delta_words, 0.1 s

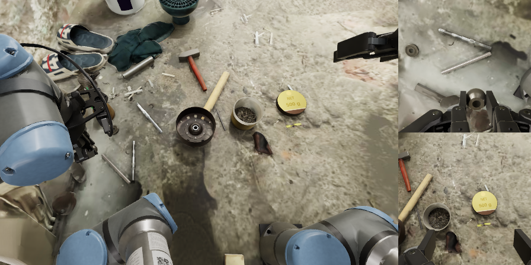R 311 328 298, -3 87 49, 100 2 3, 87. L -278 517 173, -5 100 -5, 44 -3 -90, 24. Camera 745, 0 92 39, 100 0 0

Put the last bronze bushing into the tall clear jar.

L left 53 up 26 away 45 tipaway 1 cw 11 tipright 1 close 24
